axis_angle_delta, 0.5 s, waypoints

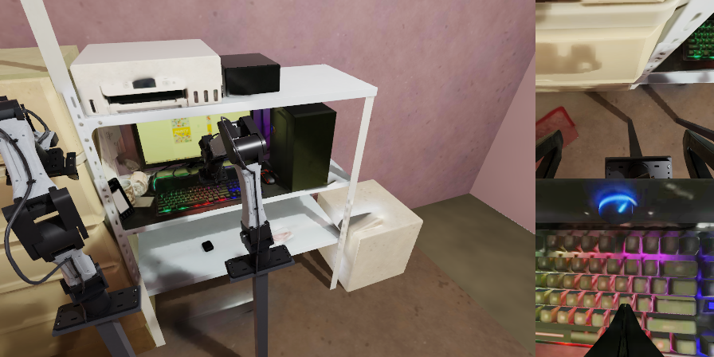R 400 -160 61, 46 9 -88, 4 -100 -8, 0. L 195 270 317, 49 -1 -87, -2 -100 0, 98. Camera -603 -35 742, 78 -29 -55, -35 -94 0

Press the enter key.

right position: 0.1 -5.3 -2.6; rotation: -0.75 0.61 -0.27 4.9
left position: 0.0 0.0 0.0
